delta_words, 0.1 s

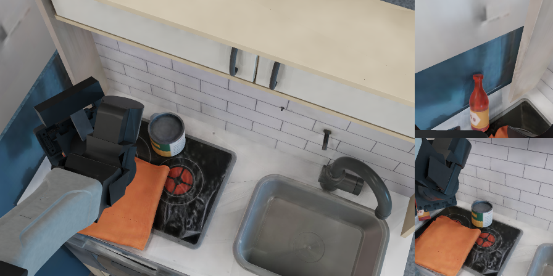R -216 782 365, -55 52 65, 79 9 60, 67. Camera 845, 0 90 44, 100 0 0

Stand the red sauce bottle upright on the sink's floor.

R left 10 down 3 away 9 tipnear 1 ccw 2 open 1
